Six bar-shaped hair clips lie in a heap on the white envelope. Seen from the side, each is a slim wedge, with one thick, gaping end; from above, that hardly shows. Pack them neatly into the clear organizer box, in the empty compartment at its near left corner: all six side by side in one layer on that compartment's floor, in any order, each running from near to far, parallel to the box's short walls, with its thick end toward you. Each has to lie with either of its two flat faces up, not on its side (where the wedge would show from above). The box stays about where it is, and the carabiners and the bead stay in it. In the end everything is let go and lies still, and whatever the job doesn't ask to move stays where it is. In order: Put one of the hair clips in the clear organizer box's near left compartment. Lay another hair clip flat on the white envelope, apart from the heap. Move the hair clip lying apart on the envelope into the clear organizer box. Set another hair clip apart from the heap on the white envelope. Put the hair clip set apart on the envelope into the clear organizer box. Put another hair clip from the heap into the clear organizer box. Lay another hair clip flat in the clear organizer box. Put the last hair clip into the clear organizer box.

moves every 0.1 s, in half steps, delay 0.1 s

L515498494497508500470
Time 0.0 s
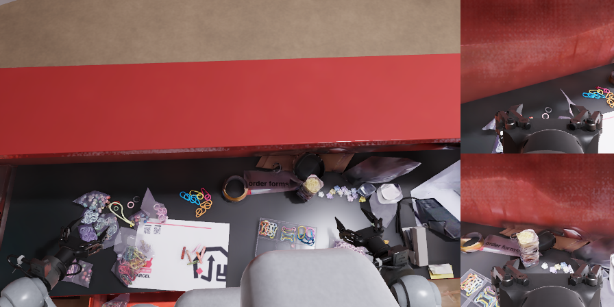C567 R588766314472554579595502532090e610702164 L394767304528559575594496467090e429745182

L531496489496516502470
L567494477493534505478e446444465
L594492465489548507494e425422459
L607504455484554510500
L613512457486554512500
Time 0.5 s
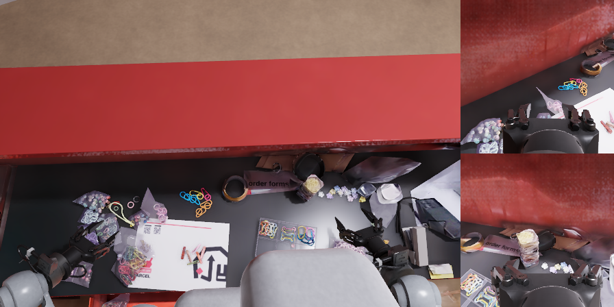C567 R588766314472554579595502532090e610702164 L408766300544565562583497444060e419736177

L609534459489554511500e428430494
L604550462491552511500e421424504
L595574458490546510500
L591582462493544509500
L583588466493540509500e442472541
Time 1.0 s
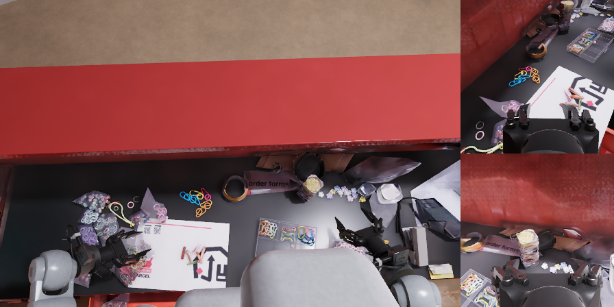C567 R588766314472554579595502532090e610702164 L433778292558575532551498414060e402722179

L578588470495538509500e441478552
L572590467495536509500
L572586470497534508500
L552562480496524505500
L535540485498516503500
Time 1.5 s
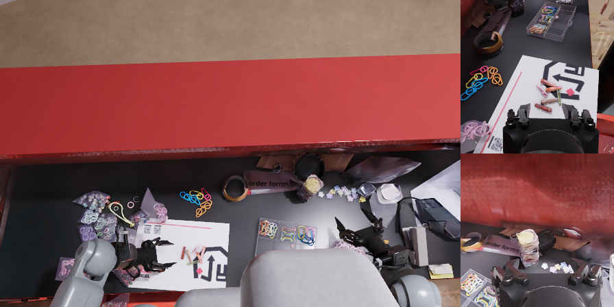C567 R588766314472554579595502532090e610702164 L452799286559580511522498402060e392720191

L514520496500508503500
L504506498
hold
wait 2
L499500502500510503500
L499500502498522506500
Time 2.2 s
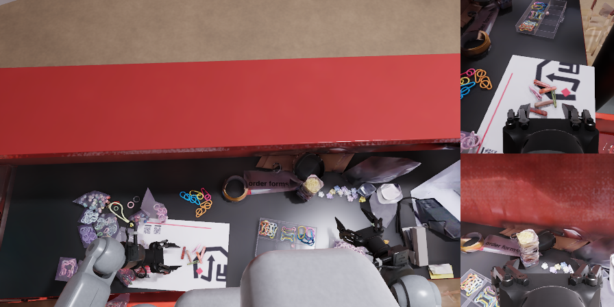C567 R588766314472554579595502532090e610702164 L455802285558581507515498401060e390722197

L500500503499544512500
L500502503502562517500
L499500507506572518500
L502500507506574518500e485516616
L503498510508574516500e497516607
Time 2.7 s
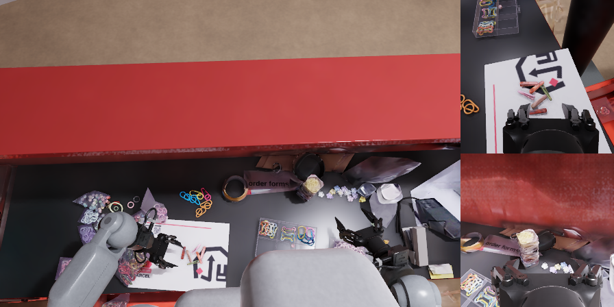C567 R588766314472554579595502532090e610702164 L456802285544588483467498406060e384724217

L499498507510576516500
L505500507513574513500
L509500505514574511500e487468600
L500500503517576511500e485456593
L499500502517576508500
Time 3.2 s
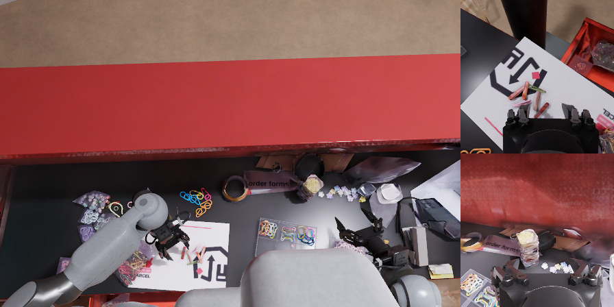C567 R588766314472554579595502532090e610702164 L458802287516595473415499447060e383724241

L503500500516576505500
L507500501519576502500
L506502499518576499500
L508502496517576498500e494482513
L508502496518576494500e477400571
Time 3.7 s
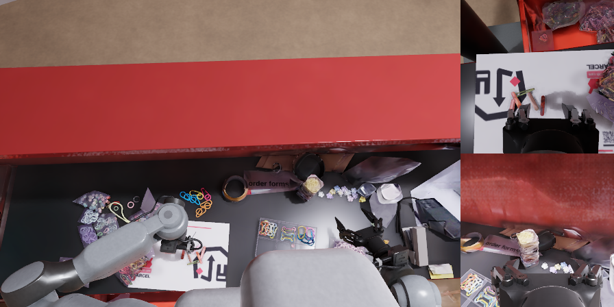C567 R588766314472554579595502532090e610702164 L459803287497599486401499513060e383718253

L502502497516576492500
L490504500516582492500e493312622
L484506495517592491500e508316609
L479506491514600488500e512338576
L474508487513602487500e506372538
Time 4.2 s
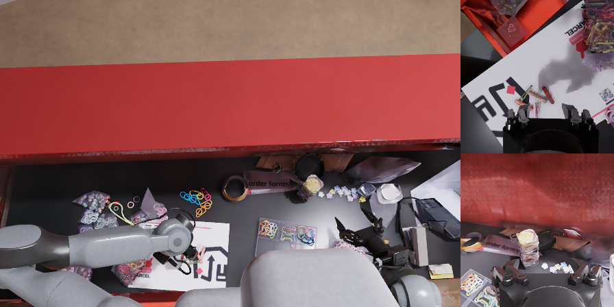C567 R588766314472554579595502532090e610702164 L463804288503600502425500566060e381693271

L476508486508598486500e507394521
L483510486505596484500e516404525
L485510490504592482500e528410535
L479510494501584486500e535422540
L477508500501554493500
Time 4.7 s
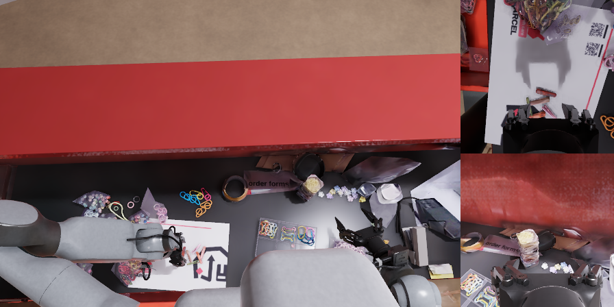C567 R588766314472554579595502532090e610702164 L461805285521598501493501600060e385670279

L489506504499530494500
L494504501500514497500
L496502502
hold
hold
